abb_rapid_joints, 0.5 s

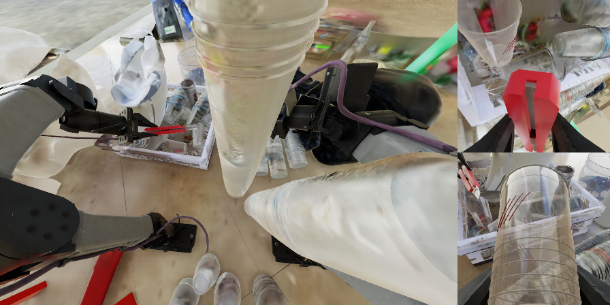R joints 6 76 58 -18 -49 -32, 339 -62 272, 44 81 -38, 89 -46 5, 56. L joints 31 90 78 -69 39 -61, 315 295 208, 43 -48 -77, 89 10 43, 27. Camera 56 -3 557, 47 7 -88, 7 -100 -4
T_ROB_R: MoveAbsJ [6.5,75.9,57.9,-17.6,-49.1,-31.8], vmax, fine, tool0;
T_ROB_R: g_MoveTo 56.2;
T_ROB_L: MoveAbsJ [31.2,90.3,77.6,-68.8,39.3,-61.1], vmax, fine, tool0;
T_ROB_L: g_MoveTo 27.1;

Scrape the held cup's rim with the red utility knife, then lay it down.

T_ROB_R: MoveAbsJ [7.5,77.4,56.2,-6.0,-44.8,22.1], vmax, fine, tool0;
T_ROB_R: g_MoveTo 54.7;
T_ROB_L: MoveAbsJ [50.2,98.7,72.7,-85.0,17.5,-40.8], vmax, fine, tool0;
T_ROB_L: g_MoveTo 16.0;
